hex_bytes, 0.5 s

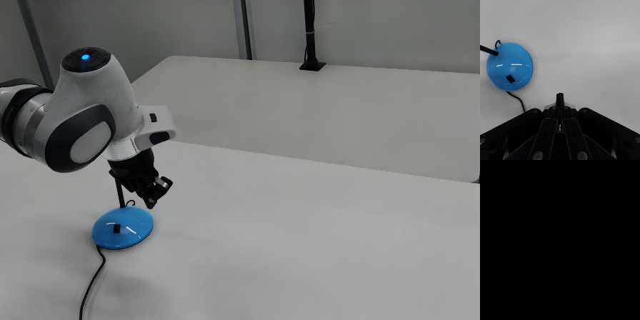R -246 583 808, 1 96 29, 86 14 -49, 0. Camera 753, -7 53 84, 99 13 0

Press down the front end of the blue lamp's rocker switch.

78A601A0C8A48D47CBFF2
